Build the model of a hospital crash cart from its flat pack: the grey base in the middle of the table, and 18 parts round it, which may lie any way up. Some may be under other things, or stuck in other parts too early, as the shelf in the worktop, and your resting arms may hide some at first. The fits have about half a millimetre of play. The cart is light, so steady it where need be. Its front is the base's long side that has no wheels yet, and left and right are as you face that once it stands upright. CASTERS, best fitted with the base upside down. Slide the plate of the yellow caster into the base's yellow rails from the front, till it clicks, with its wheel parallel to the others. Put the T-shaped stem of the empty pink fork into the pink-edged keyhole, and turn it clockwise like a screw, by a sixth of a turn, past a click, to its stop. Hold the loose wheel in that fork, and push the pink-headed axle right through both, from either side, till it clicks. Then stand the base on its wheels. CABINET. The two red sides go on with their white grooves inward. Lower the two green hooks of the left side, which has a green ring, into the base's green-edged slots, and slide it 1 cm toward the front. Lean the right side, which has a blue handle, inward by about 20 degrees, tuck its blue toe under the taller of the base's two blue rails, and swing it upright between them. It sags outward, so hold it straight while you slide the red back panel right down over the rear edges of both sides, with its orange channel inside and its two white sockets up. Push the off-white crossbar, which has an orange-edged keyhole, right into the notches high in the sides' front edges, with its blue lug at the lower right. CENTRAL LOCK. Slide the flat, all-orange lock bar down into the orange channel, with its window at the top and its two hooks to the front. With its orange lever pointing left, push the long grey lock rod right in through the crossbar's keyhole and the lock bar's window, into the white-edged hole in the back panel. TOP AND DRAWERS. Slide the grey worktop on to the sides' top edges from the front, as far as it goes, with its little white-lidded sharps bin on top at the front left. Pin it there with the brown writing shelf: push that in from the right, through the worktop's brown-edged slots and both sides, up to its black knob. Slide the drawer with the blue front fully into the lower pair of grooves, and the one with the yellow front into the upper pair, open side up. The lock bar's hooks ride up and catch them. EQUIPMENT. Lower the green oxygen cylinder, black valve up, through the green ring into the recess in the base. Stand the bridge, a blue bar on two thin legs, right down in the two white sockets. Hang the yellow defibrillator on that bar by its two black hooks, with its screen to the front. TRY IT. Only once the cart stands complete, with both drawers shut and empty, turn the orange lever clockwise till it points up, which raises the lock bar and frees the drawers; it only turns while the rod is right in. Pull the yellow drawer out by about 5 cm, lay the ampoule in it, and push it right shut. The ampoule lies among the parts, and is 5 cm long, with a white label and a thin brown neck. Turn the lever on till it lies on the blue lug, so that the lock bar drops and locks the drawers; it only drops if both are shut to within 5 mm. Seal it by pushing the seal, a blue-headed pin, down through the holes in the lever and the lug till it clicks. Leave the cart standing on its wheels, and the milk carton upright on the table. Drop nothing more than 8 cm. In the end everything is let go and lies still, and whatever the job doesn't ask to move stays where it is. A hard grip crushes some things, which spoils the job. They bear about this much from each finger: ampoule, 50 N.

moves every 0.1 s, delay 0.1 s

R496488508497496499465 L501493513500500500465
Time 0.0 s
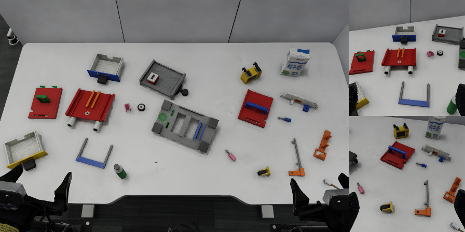C564 R577652284497549587599491509100 L428644289510547588599507485100

R492476515494492497465 L503486525500500501465
R488466521492490496479 L504480535501500501479
R491472518495492496500 L503481528
R489475522495492497474 L504482530502501500472
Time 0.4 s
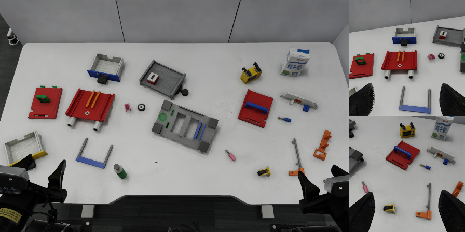C564 R575645288492555583598490517066 L429642296510549587599508485066

R488477527494491497474 L506484534502501500472
R485474533493489496487 L508483541502501500485
R488479526495491497500 L506485532
R487483529496492497500 L507487532502501500500
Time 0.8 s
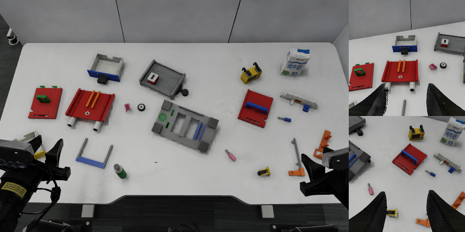C564 R572638296486562577596488527041 L431638306510549587598509484039

R485485533495492497500 L509489535502502501500
R483485539494491497500 L511490542502502501500
R489487531497494497500 L509491532502502500500
R489491533497494497500 L510494532502502499500
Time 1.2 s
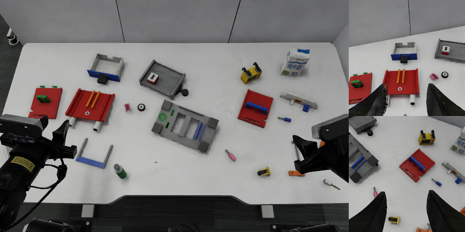C564 R567633305481568570592488537041 L433637317510549587598510482039

R485494536496492497500 L512496535502503500500
R481494542495491497500 L515498541502503500500
R484495532497493498500 L512497532502502499500
R483498531498493499500 L513499531503503499500
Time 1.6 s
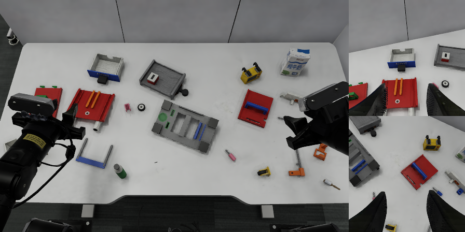C564 R563632316478573564588487545041 L437637327512549586597511480039

R481503534497493498500 L515502534502504499500
R478503540496491498500 L518505539502504500500
R483501531498494499500 L515502530502503499500
R482506530497493499500 L516504529502503499500
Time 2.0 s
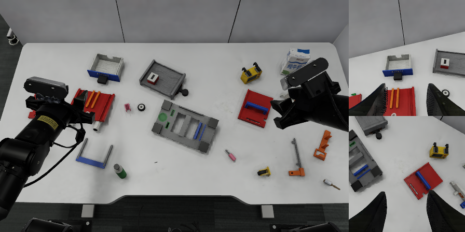C564 R558632325475576559585488552041 L440639336514549586597511477039

R480508531497493498500 L518509531501504499500
R476510537497492498500 L521511536502505498500
R482509528498494499500 L516507527502504499500
R482511527498494499500 L517509526502504499500
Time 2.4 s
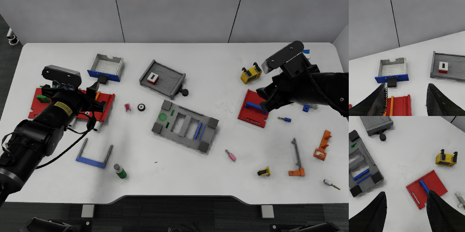C564 R552637336472581552580489559041 L445645347517550585596511474039

R479514529498493499500 L519512527502504498500
R475517534497492498500 L523517532502505498500
R481513526498494499500 L518512524502504498500
R481515524498495499500 L519513523502504498500
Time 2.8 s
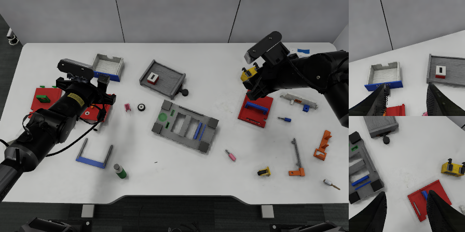C564 R546642345471584546575490565041 L450651355521550584595510470039

R479518525498494499500 L520516523501504498500
R475523528497493499500 L523521527501505498500
R481518522498494499500 L518515520501504498500
R481519521498495499500 L519517519501504498500
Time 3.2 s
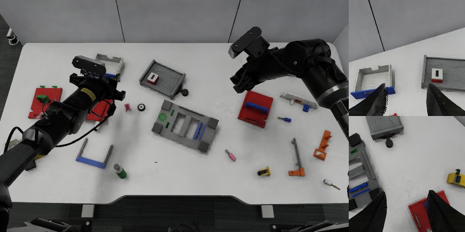C564 R540649352469586540571492570041 L455658361525551582594509466039

R479521522498494499500 L521520519501505497500
R475526524498493499500 L524526521501506497500
R481521518498495500500 L519519516501504497500
R481523516498495500500 L519519514501504497500
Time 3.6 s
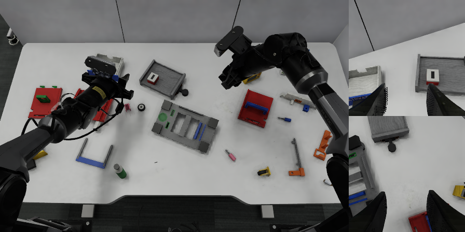C564 R534656359468588535566494575041 L460667367529552581592508462039

R480525517498494500500 L520522514501504497500
R476530520498493499500 L523529516501505496500
R481523515499495499500 L519521512501504497500
R482525513499495499500 L519521511501504496500
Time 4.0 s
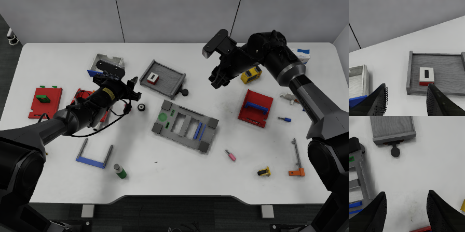C564 R528665363467590530561496579041 L465676370533552579591505458039

R481527513499495500500 L520524511501504496500
R478533516498494499500 L523530512500505496500
R482526512498495500500 L519523508500504497500
R482527510498495500500 L519519512501503497500
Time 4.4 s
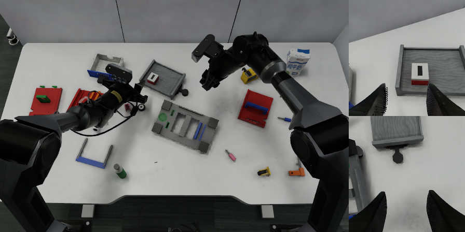C564 R523674367467591526557497582041 L469685373537552577590503456039

R482529509498495500500 L519517518501503497500
R480532509498495499500 L521519521501503497500
R484527507499496500500 L517514516501502497500
R486524506499497500500 L513507509
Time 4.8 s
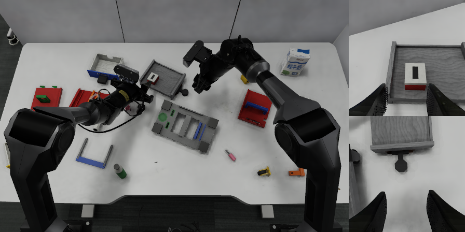C564 R517685369467592520552500585041 L474693378540552576588501453039

R488520506 L509500504
R489518507501498501500 L506498503
R490516506 L506497502
R492513506 L506497502
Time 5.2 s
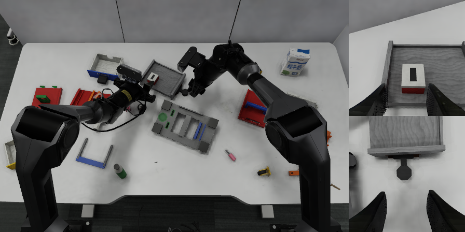C564 R514692370467593518550501586041 L475695379541552576588500453039

R493510505 L506498502
R493508505501499501500 L505498501
R493507504 L503499500
R493507504
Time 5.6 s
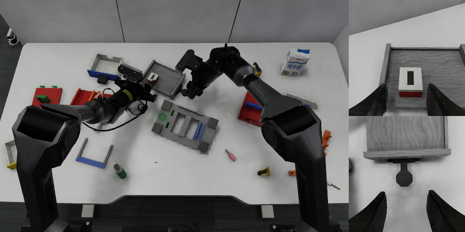C564 R513696371467593518550501587041 L476694379541550576588500452039

R494507504
R495505504
R496503503
R497501503
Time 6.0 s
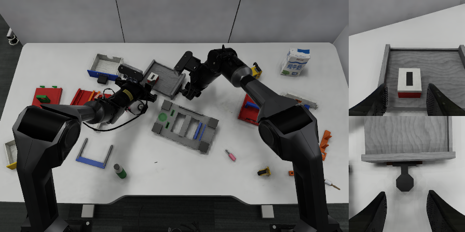C564 R512698372467593517549501587041 L476694379542550576588499452039

R497500502
R498500502
R498500502
R498500502
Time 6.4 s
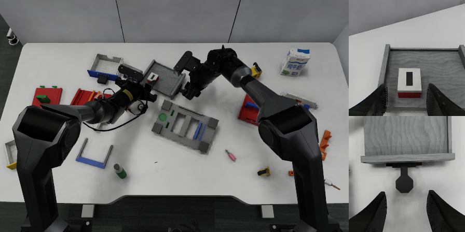C564 R511698372467593518549501587041 L476694379542550576588499452039

hold
hold
hold
hold
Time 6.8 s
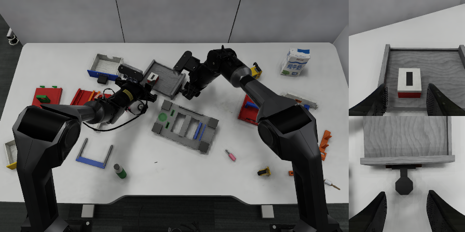C564 R511699372466592518549501587041 L476694379542550576588499452039

R496506501500499500500 L503503506
R493511501 L506506511
R491513501 L507507513
R494510500 L505505508
R495508501 L503506506
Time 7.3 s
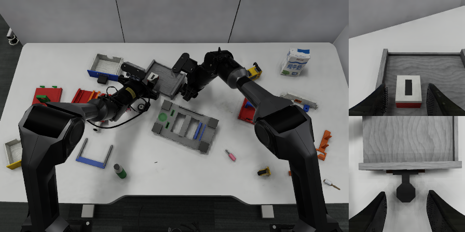C564 R509702372466592518548501588041 L478695383542549576587500451039

R497507502 L502506505
R497507503 L502506506
R497508502 L502506506
R497508502 L502506506499499502500
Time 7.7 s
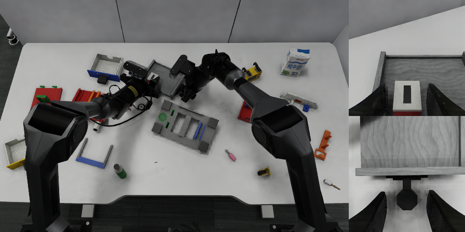C564 R508704373466592518548501588041 L480696385543549576587500451039

R497507502 L502507506
R498505501 L501505504
R499502501 L499504502
L498503500
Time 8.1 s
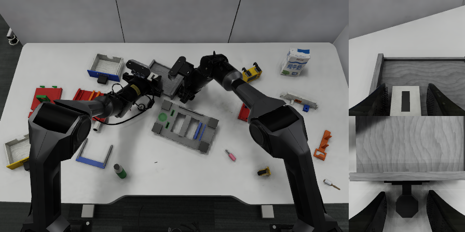C564 R507707373466592518548501588041 L481698386542549576587500451039

L497502500
L497502500
L497502500
L498502500
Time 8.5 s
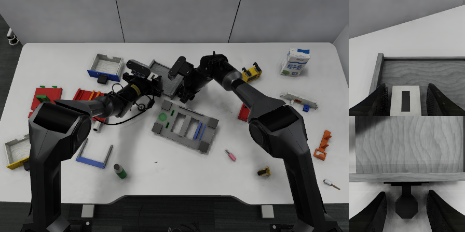C564 R507707374466592518548501588041 L481698386542550576587500451039

hold
hold
hold
hold
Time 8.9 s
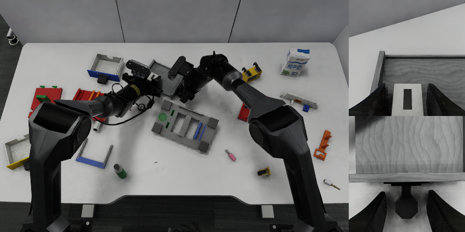C564 R507707374466592518548501588041 L481698386541550576588501452039

R500500499499499500460 L500500500500500500461
R500500499499499500460 L500500500500500500461
R501500499499499500474 L500500500500500500473
R501501499500499499480 L500500500500500500473
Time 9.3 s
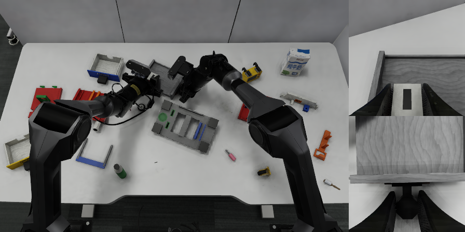C564 R507707374466592518548501588022 L481698386541550576588501452028

R501500499500500499480 L500500500500500500473
R501500499500500499480
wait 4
R503500498
R506500498
R509501497
R510501496
R510501495
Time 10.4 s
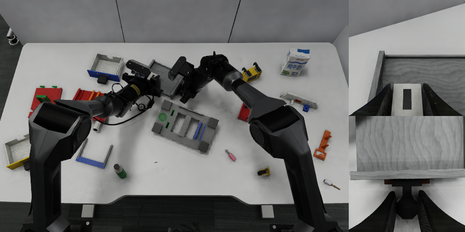C564 R507706373466592518548501588021 L481698386541550576588501452028

R509501496
R510501495
R510501495
R509501496
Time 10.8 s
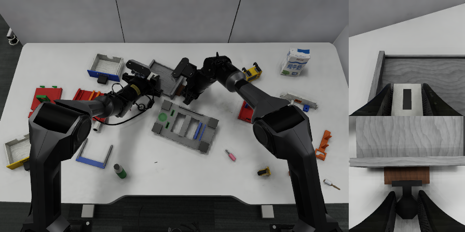C564 R510706372467593518548500588021 L481698386541550576588501452028

R509501496
R510501495
R509501495
R509501495
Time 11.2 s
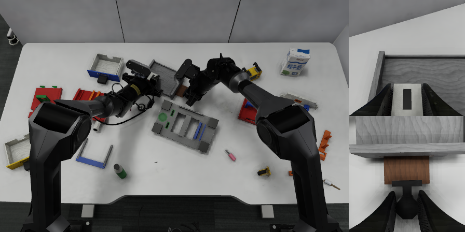C564 R512706371467593518548500588021 L481698386541550576588501452028

R509501495
R509501496
R509501496
R510501495
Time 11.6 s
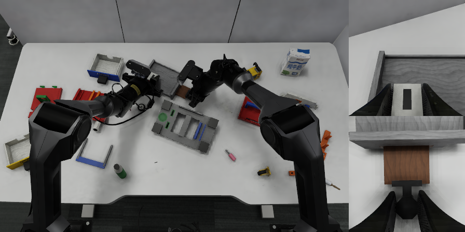C564 R514706369467593518548500588021 L481698386541550576588501452028

R509501495
R510501495
R510501495
R509501496
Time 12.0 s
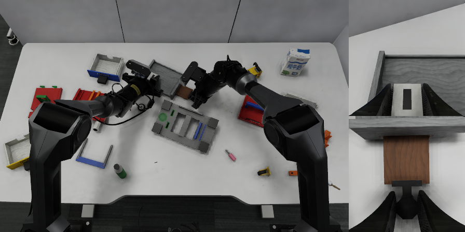C564 R517706368467593518548500588021 L481698386541550576588501452028

R509501496
R510501495
R510501495
R510501495
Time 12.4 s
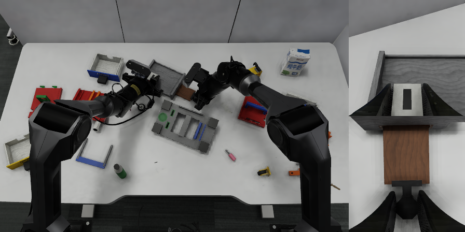C564 R519706367466592518548500588021 L481698386541550576588501452028

R510501495
R509501496
R509501496
R510501495
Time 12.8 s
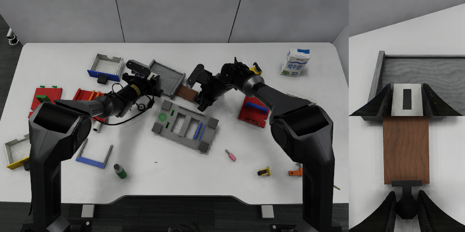C564 R521706366466592518548500588021 L481698386541550576588501452028

R510501495
R510501495
R510501495
R509501496
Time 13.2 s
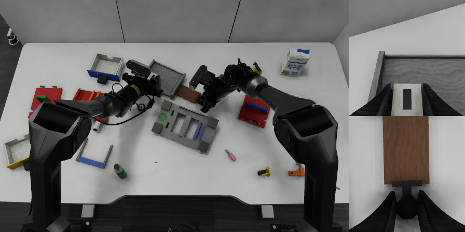C564 R523706365466592518548501588021 L481698386541550576588501452028

R510501496
R510501495
R510501495
R510501495
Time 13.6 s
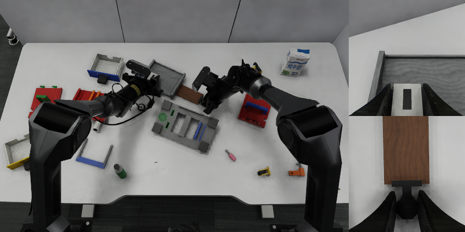C564 R525706364466592518548501588021 L481698386541550576588501452028

R510501495
R509501495
R510501495
R510501495
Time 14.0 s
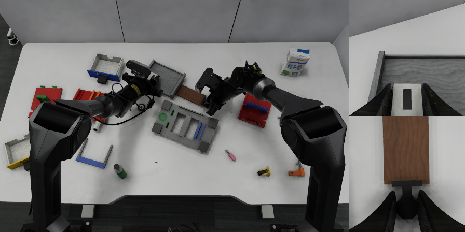C564 R528707362466592518548501588021 L481698386541550576588501452028

R510501495
R510501495
R510501495
R509500495
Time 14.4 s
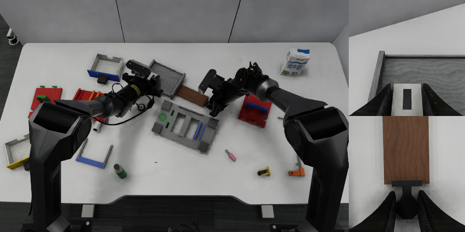C564 R530707361466592518548501588021 L481698386541550576588501452028

R510500495
R510501495
R510501495
R510501495
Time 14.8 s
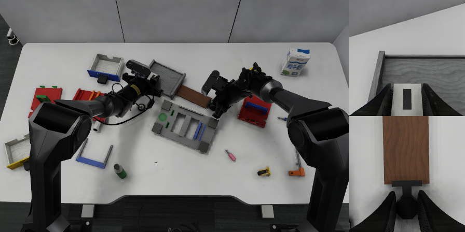C564 R532707360466592518548501588021 L481698386541550576588501452028

R510500495
R509500495
R510501495
R510501495
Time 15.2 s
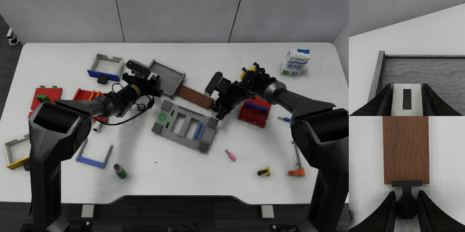C564 R534707358466592518548501588021 L481698386541550576588501452028

R509500496
R510500496
R511501496499501500490
R511500497
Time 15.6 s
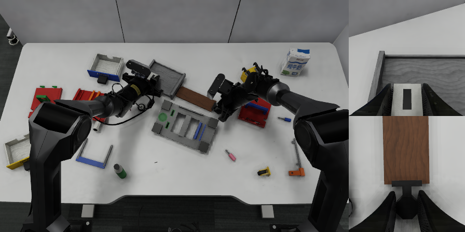C564 R536707357466592517546501589021 L481698386541550576588501452028

R508500498
R506500499
R504500499
R504500500
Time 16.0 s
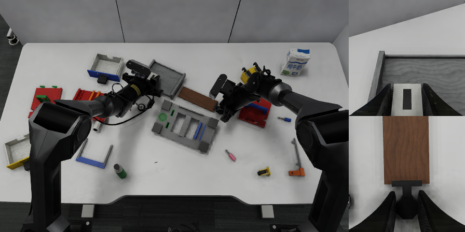C564 R538707356466593517547501588021 L481698386541550576588501452028

R504500500
R503500500
R502500500
hold
hold
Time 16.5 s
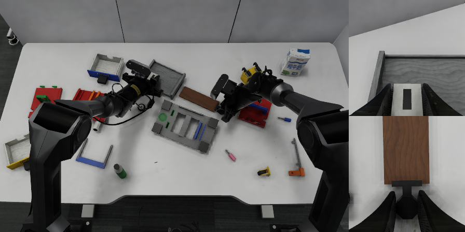C564 R539707356466592517548501588021 L481698386541550576588501452028

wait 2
R500493499
R499486499
R499477498
R500471496501500500490
R499467488503499500490 L500493500
